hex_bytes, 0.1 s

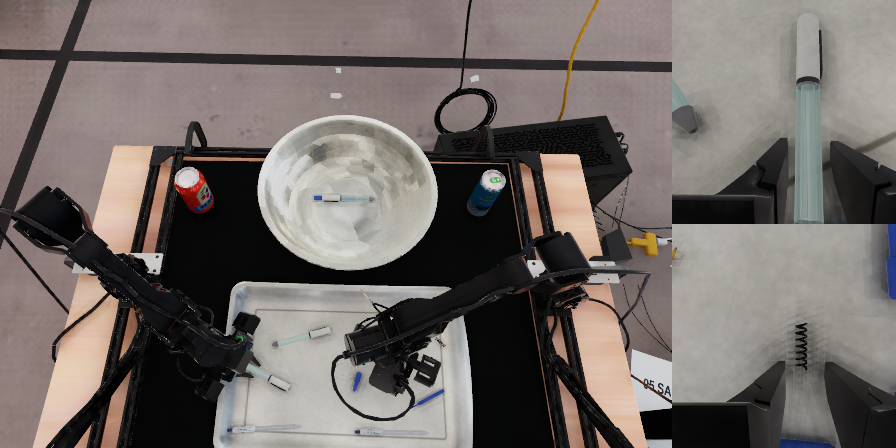R 108 1009 147, -7 98 -19, -90 2 44, 21. L -173 1009 141, 58 76 -28, -44 0 -90, 21. Camera 1024, 0 90 43, 100 0 0

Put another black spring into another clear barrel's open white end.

8088078007FD80A7E8FFF7F57FE7FD7F4807808FFF
